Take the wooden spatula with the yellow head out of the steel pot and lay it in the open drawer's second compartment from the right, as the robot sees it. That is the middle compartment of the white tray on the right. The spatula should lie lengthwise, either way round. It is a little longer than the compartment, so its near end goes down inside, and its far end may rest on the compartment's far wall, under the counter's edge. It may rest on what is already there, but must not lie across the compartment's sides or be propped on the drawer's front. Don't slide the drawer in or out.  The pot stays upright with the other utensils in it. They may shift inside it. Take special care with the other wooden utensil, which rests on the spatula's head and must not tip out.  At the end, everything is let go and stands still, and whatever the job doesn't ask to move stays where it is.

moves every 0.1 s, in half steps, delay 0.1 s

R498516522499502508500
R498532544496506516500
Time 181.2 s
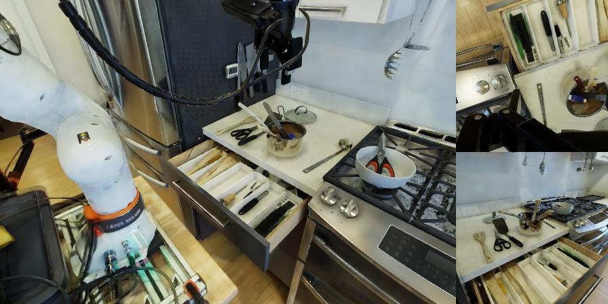C535 R530549397508599516456489589087e415482345

R495548568496508524489
R496554584493512527489
R499554590493512529492
R501550591493512531494
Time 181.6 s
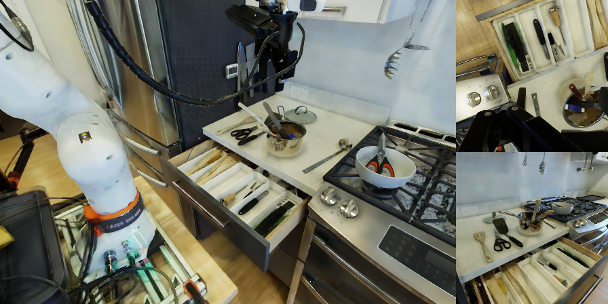C535 R528557406498599513461487591076e422481349

R501548589493514531494
R503548589493514531494
R504530565496510524500
R504530567495510526493
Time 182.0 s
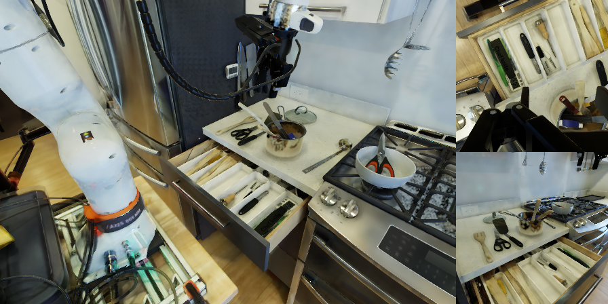C535 R527566418485598510467485593070e433481358

R501530570495512526493
R498536580493514529494
R500526564494510524500
R501532568494510524494
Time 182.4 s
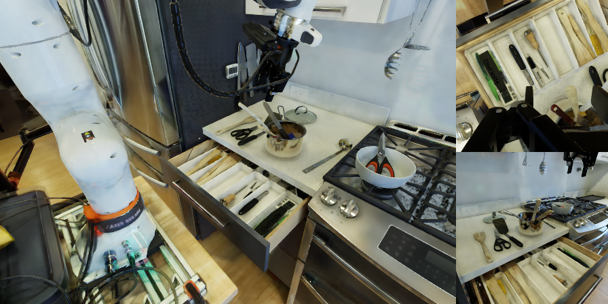C535 R527572427475596509473484595063e442482365

R501534572494510525493
R500538582493512529494
R502528566494510524500
R503532569494510524493
